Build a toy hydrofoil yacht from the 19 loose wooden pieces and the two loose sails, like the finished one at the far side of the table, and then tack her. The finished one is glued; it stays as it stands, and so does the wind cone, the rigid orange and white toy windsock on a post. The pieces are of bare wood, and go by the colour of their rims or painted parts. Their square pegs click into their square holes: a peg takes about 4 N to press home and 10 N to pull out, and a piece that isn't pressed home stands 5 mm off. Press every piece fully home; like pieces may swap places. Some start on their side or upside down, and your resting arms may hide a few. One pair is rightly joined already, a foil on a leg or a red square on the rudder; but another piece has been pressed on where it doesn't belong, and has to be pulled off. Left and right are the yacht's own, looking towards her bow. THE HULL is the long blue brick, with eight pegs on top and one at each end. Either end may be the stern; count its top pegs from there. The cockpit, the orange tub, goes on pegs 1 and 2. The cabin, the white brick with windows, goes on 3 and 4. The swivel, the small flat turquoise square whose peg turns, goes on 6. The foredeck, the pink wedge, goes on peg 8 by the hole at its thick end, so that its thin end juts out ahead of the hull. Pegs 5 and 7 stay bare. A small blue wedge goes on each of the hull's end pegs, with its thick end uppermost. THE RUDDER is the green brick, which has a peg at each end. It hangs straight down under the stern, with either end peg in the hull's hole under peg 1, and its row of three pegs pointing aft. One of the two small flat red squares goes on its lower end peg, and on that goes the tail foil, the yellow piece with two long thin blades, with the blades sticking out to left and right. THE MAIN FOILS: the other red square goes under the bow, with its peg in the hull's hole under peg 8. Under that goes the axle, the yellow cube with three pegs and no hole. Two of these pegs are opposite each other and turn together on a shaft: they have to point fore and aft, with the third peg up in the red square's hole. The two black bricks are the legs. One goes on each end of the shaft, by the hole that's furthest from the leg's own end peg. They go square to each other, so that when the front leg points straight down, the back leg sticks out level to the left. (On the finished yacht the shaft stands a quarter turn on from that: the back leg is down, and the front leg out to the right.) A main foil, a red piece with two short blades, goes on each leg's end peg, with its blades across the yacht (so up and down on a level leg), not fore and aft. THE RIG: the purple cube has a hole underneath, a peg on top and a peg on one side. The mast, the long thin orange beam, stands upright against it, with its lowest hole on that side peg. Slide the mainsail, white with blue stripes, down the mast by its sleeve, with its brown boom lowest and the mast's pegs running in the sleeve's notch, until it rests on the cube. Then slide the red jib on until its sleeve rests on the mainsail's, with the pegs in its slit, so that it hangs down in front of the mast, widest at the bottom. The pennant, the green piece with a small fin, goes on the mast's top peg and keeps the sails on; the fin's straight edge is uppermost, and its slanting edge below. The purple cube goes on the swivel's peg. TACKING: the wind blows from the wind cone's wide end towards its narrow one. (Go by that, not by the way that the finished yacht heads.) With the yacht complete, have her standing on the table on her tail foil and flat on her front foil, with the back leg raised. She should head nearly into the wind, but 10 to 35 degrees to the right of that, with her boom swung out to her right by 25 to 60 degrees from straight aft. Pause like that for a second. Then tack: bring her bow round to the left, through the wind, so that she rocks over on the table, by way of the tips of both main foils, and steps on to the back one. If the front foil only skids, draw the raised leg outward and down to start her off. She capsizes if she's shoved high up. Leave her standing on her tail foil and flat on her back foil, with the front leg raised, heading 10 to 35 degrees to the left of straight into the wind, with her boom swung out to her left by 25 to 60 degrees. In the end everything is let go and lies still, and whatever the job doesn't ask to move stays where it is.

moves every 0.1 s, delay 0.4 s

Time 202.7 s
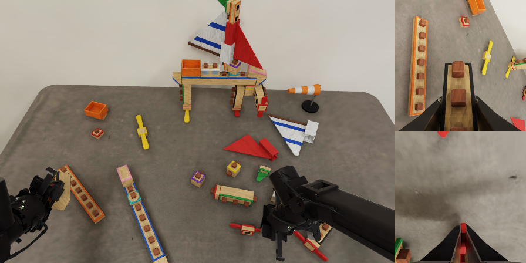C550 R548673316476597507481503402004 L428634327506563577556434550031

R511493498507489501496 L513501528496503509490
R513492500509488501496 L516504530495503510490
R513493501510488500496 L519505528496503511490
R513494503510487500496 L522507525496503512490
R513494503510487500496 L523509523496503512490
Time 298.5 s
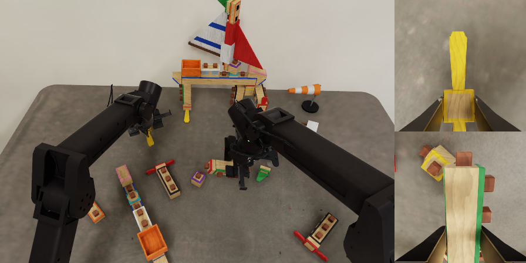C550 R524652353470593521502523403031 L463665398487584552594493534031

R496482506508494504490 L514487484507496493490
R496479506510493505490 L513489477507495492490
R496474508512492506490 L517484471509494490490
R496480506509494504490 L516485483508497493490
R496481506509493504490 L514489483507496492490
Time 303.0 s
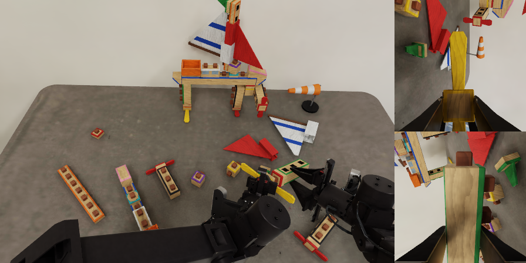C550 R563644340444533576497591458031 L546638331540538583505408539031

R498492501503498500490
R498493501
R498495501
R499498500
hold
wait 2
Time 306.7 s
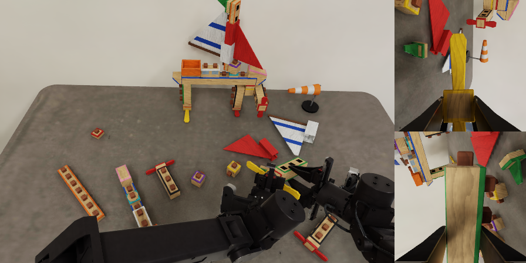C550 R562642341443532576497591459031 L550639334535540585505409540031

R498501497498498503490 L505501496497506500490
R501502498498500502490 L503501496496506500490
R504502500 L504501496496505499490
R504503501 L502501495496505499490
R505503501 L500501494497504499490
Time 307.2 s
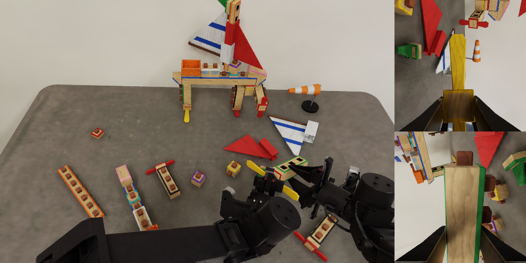C550 R562641341442531576498592461031 L550638334536535587504407536031

R506502502499503499490 L501500495498504499490
R508502504500504498490 L502500496499503499490
R508503504500505498490 L503501497499503499490
R509503505500505498490 L503501498499503499490
R509503505500505498490 L503501498499503499490
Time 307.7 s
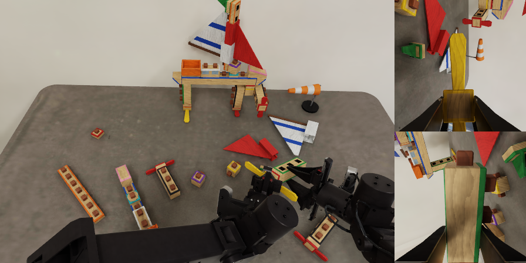C550 R561641340439530573497592460031 L549638333538537585505408538031

R508502505500505498490 L503500498499503499490
R508502505500505498490 L503500498
R507501504500504498490
R506501503500503499490
R505501503500503499490
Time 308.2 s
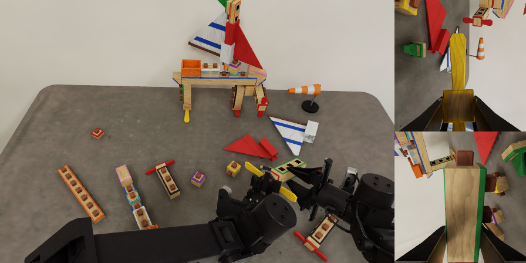C550 R561641340439530574497592460031 L549639333539538584505408539031

R504501503500503499490
R504501503500503499490
R504501503500503499490
R504501503500503499490
R504501503500503499490
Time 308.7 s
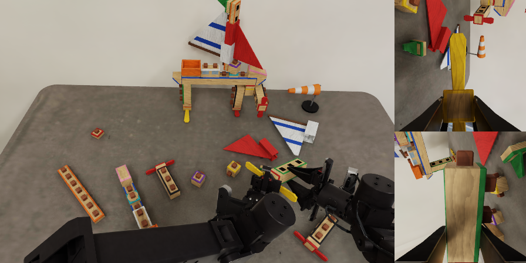C550 R561641340440530574497592460031 L549639333540538583505408539031

R504501503500503499490
R504500503500503499490
R504501503
R504501503
R504501502
R504501502 L501500499
R504501502 L502501500
R503501502 L502501500500500500516
R503501502 L502500500500500500516
R503500502 L501500500500500501514
R483495491500489504490 L497500505
R480494489500487505490 L495500508500497500500
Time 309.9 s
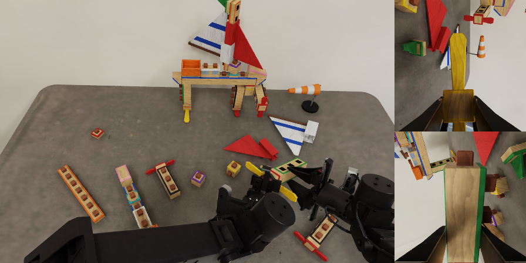C550 R561642340441531574497592460031 L549639333540538583505408539032

R483496490500489504490 L495500508500497500500
R487497492500492503490 L496501506
R491498494501494502490 L492498495
R494499496500496501490 L488494485
R493499499497497503490 L486492482503499503500
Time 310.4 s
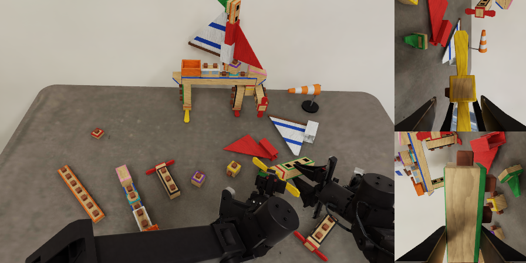C550 R564642342447532578497592460031 L551638332542538582506408539045

R491498501494497506490 L488492482505500505500
R490498504489498509490 L489498491508501511500
R491500506486499510490 L491500497510501515500
R491501508483501511490 L491502500512501517500
R490502508481501512490 L491502500512501518500
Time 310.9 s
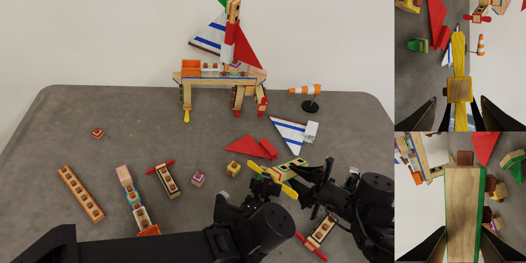C550 R561641341441532574496591458031 L546636326540538584509408537045

R489501507479502513490 L492503499511501519500
R489501506479502512490 L492503499511501519500
R489501506478502512490 L491504499511501519500
R489502506478502512490 L491503499510500520500
R489502504478503511490 L491502498510500519500
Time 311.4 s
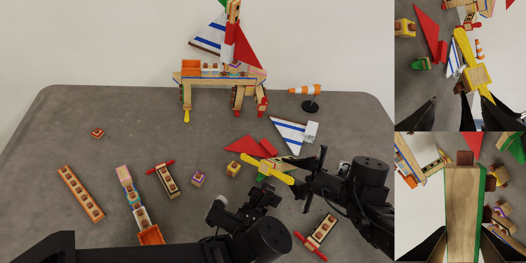C550 R557641345436538566482576438031 L542637326533532589532408521045

R488502503478503511490 L490503498509500519500
R488501503478503510490 L490503498508500518500
R488501503477503510490 L491502498508499517500
R488501502477503509490 L492502497507499516500
R488502500477504509490 L493502498506499514500
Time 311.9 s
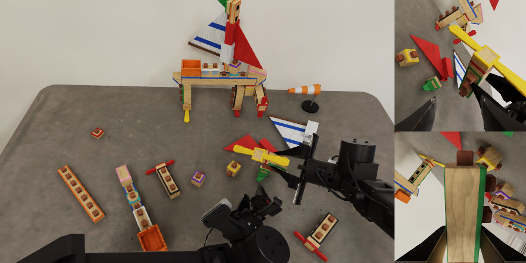C550 R552640349431545556468550420031 L538638325525526593558419507045

R488502499476504509490 L494502499505499512500
R488501499476504509490 L494502500504499510500
R488501499476504508490 L497503506502500506500
R487501498475505507490 L500503513
R487501497475505507490 L502502510
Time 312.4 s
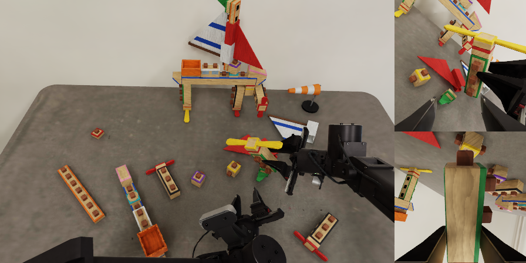C550 R547639352427552545459519411031 L534639325519521596575434500045

R488501496475505507490 L502500504
R488502495475505506490 L502499500
R487501494474505505490 L502500500
R487501493474506505490 L502500500
R488501493474506505490 L502500499
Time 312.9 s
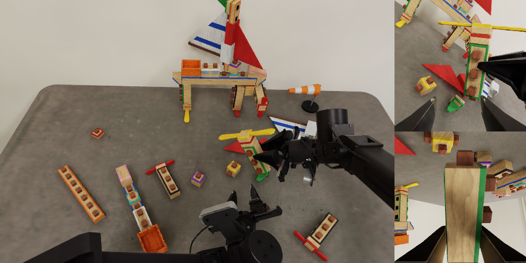C550 R542637353424556532453486413031 L533640328516520596578438500045

R489501493475506504490
R489501492476505503490
R493501493483503503490
R494502493484503502490
R494501493484504502490
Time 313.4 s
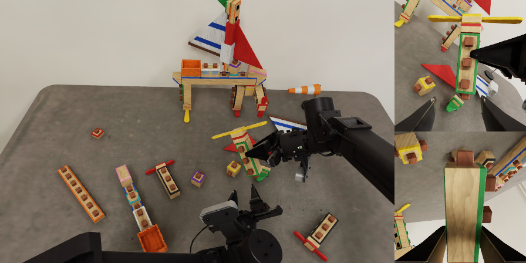C550 R536636352422559520448457426031 L534640328517520596578438499045

R494501493486503502490
R495502493487503502490
R495502494486503502490
R494501494487503501490
R494501493487502501490
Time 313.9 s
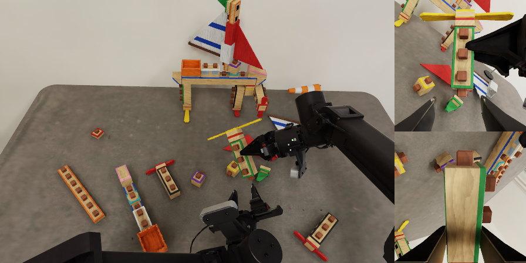C550 R533635351421561512446442439031 L534640328517520596578438499045

R497502494490502501490
R499503495493501501490
R499503496495501501490
R499503496495501501490
R499503496495501501490
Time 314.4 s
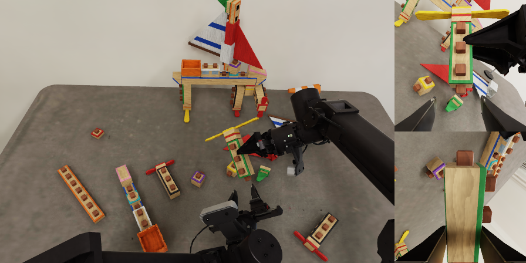C550 R532635351421561508445436447031 L534640328518520596578438499045

R499502496496500501490
R499502497
hold
hold
hold
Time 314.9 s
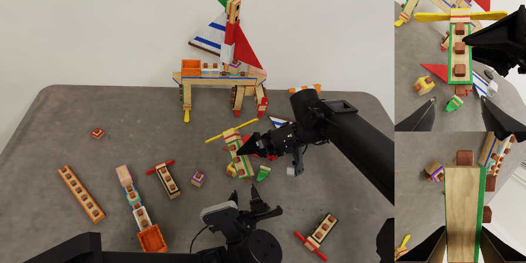C550 R531635350421561507445434449031 L534640328518520596578438499045

L502501508
L504503516501500500500
L503502514
L502500513
L503498512
L502499513
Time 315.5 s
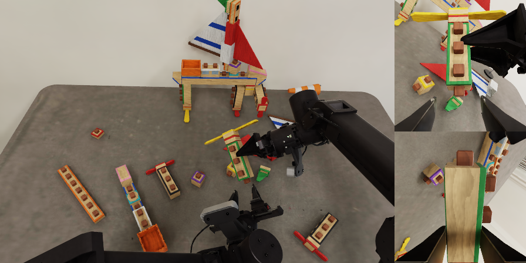C550 R531635350421561506445433450031 L535642330518520596579438499045

L501500511
L501499507
L502499507
L502499508
L501500510
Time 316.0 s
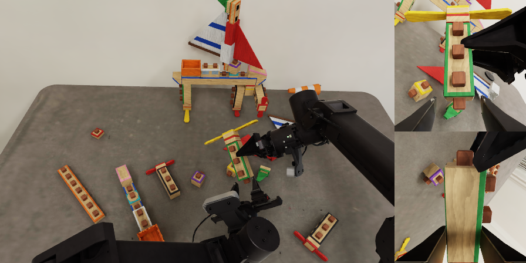C550 R531635350421561506445433450031 L536642335518520596578438498045

L501499508
L501498505501500500460
L501498503501500500460
L500498502500500500468
L500498501500500500470
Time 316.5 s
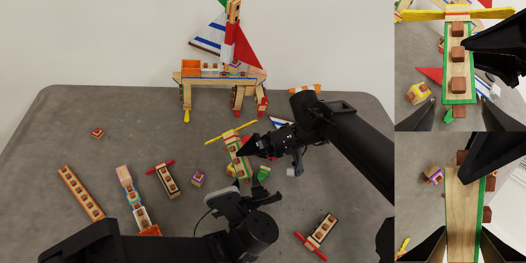C550 R531636350421561506445433450031 L536643338518520596578438498045

L500498501500500500470
L500498501500500500470
L500498501
L500499501
hold
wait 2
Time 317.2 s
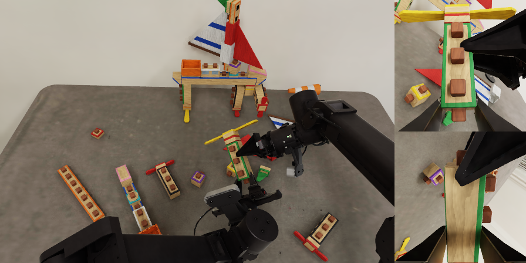C550 R531635350421561506445433450031 L536643338518520596579438498031

R500500500500500500514
R500500500500500500514
R501500500500500500513
hold
hold
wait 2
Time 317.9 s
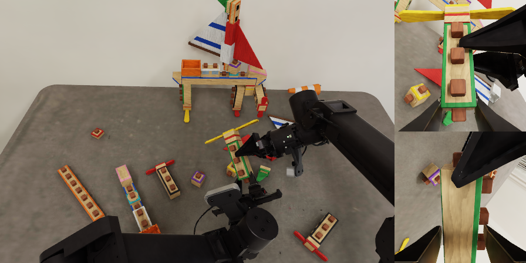C550 R531635349420560505446433450044 L537643339518520596579439498031

R509495500 L500497508497501498490
R517489500 L500496517494502497490
R527489495502503494500 L497494528490504495490
R533492490504506490500 L494496532486505494490
R537496487506508486500 L493497528483506493490
R539499487506509484500 L491498525481506492490
R526501492504506488500 L494501514487504495490
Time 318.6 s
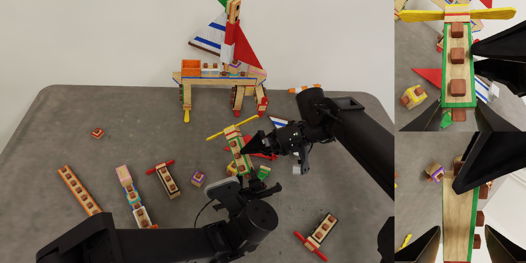C550 R536633349422562507444434450044 L536641344521525595577436500031

R525501491504507488500 L491501511486503495490
R531502488505509486500 L489499510484503493490
R526500492504508489500 L490496509487502494490
R526501492505508489500 L485496508487501493490
R530504488505510487500 L485497505483502492490
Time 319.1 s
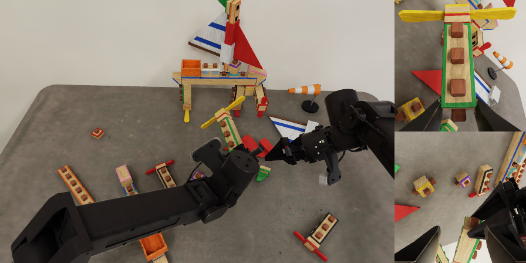C550 R552632342438576520425452455044 L532638356530545584570430512031

R525500491504508489500 L489496503487501494490
R525501492505508489500 L485494502487499494490
R530504487505510487500 L484495499484500492490
R524501491504508490500 L488495499488500493490
R524501492504509490500 L483493499488498493490
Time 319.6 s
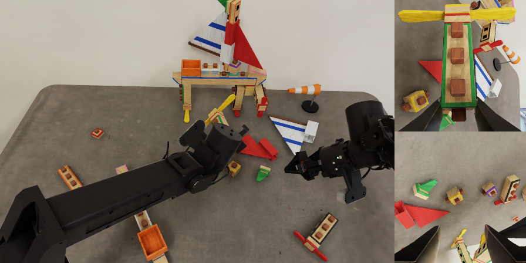C550 R563632336454583531414467461044 L525635361535557574563427526031

R529503487505511488500 L483492495484498492490
R533502484506512486500 L478487492481498490490
R531502486506512487500 L475486492481496489490
R527502488505510489500 L478488487480496489490
R524500489504509489500 L480489484480496489490
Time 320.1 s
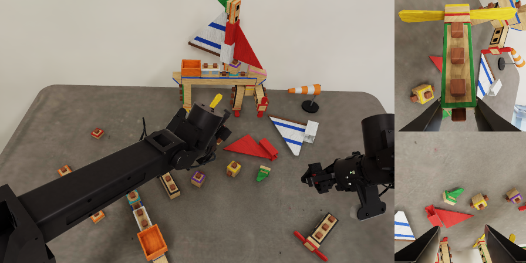C550 R575634328475588540405485474044 L517631360542568560554429544031

R521500491504508491500 L481489482480496489490
R519500492504508492500 L483490480480495489490
R512499497503505495500 L486492478480495489490
R506498501502503497500 L489494477481495489490
R503497502 L493499476481494488490
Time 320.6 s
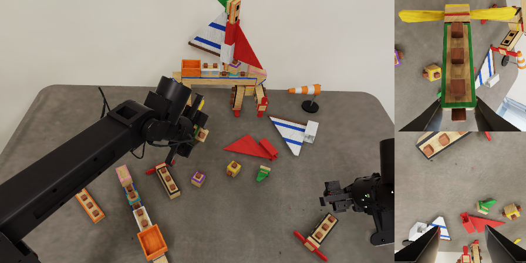C550 R585636321494589546401500486044 L506625356549576542539437567031

R503497502 L496503475481494488490
R502497502 L500510472479494489490
R502497502 L502513472479494490490
R502497502 L505518470479493490490
R501498501 L506521469480493490490
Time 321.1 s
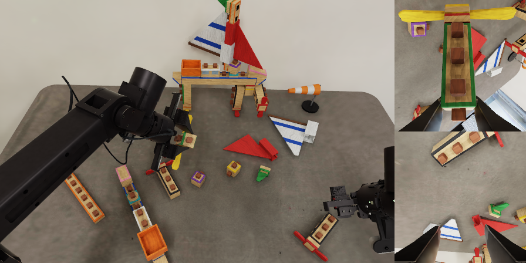C550 R586636321497588546401502489044 L501623347558577528525451584031

L507522470481494491490
L508521470482494492490
L507520472484495493490
L506518476487496494490
L505512482490498496490
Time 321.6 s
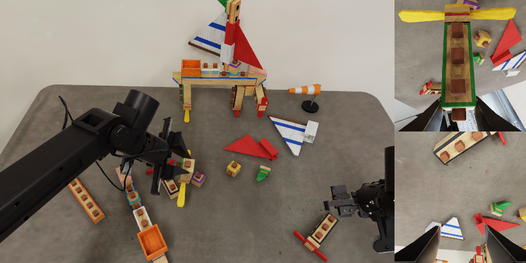C550 R587636321499588548401504490044 L502634333566575510509479597031

L504510486492498497490
L503509487493498497490
L503509487493499497490
L503506489494499497490
L502503491496500497490
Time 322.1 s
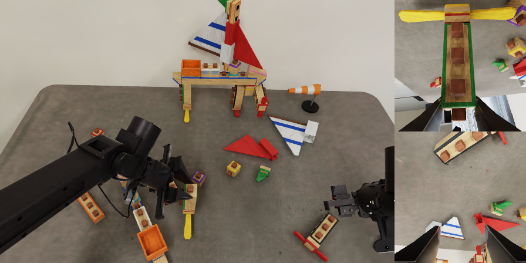C550 R587636321499588548401504490044 L503641325569573502504493600031

L502504494497500498490
L502505495497500498490
L502507495497500499490
L502508495497500499490
L502506496497500499490
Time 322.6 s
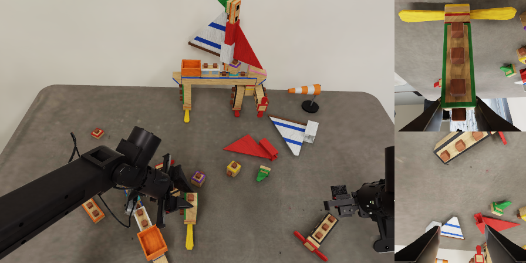C550 R587636321499588548401504490044 L503645322570572500502497600031

L501503496497500499490
L501501496497501499490
L501501496497501499490
L501500495
L501499495
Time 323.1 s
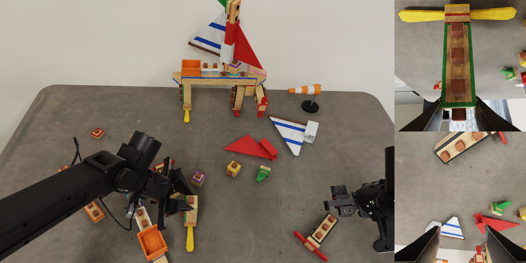C550 R587636321499588548401504490044 L503647322570571500502498600031

L501499497
L500500498
hold
hold
hold
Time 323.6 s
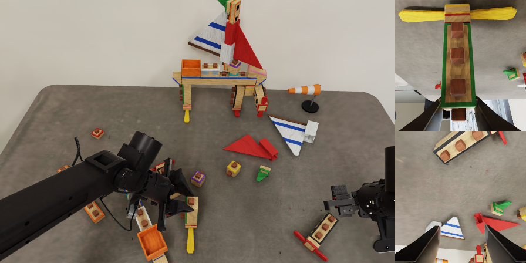C550 R587635321499588548401504490044 L504647321570571498503500600031

hold
L500502500500499499490
L501503500
L501504501
L501504501
L501505501
L501505501
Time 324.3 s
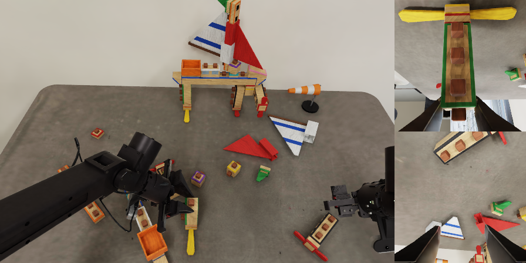C550 R587635321499588548401504490044 L504648320571571498502501600031

L501503501
hold
hold
hold
L500501500501500500515
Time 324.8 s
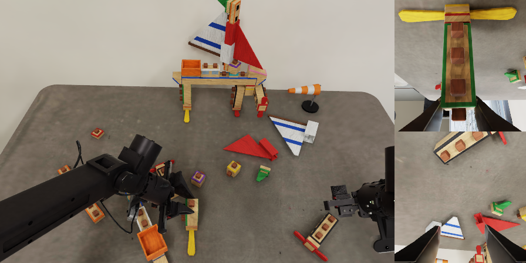C550 R587635321499588548401504490044 L504649321571570498502501600031

L500501500501500500515
L500501500501500500514
hold
hold
hold
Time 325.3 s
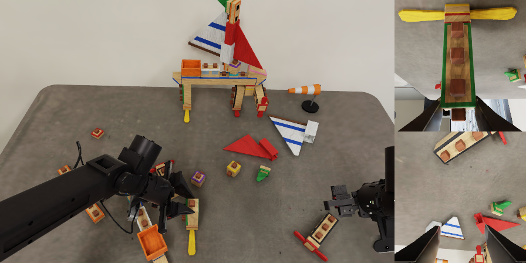C550 R587635321499588548401504490044 L504649321572570498502500600044

hold
L492493500499500501500
L485486500
L479480502
L478480502500500501500
L480491514504500506500
L483501526508501510500
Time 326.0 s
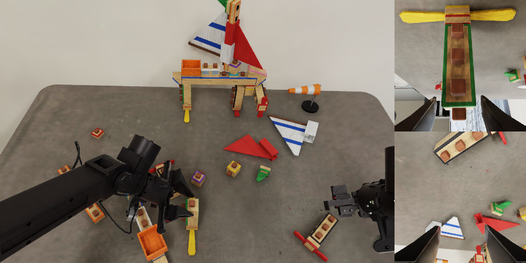C550 R587635321499588548401504490044 L501647321571571499502500600045

L488506521506501509500
L487508522507500510500
L486509527508500512500
L487509526507500511500
L485509526507501511500
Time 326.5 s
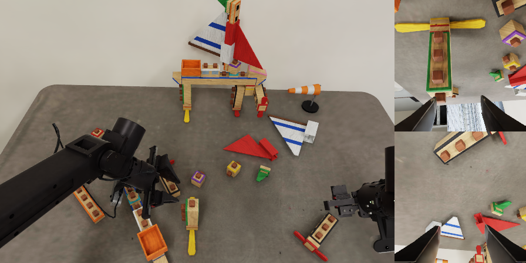C550 R587635321499588548401504490044 L493644329564577505502492600045

L482510529508501513500
L482509528507500513500
L481510527507501514500
L479511529507502515500
L480510526506501513500
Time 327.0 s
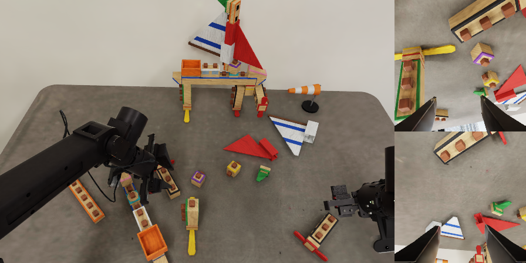C550 R587635321499588548401504490044 L488647341552584514504482598045

L479510526505501514500
L477510528506502516500
L479510525505502514500
L477509524504502515500
L474509527505502517500
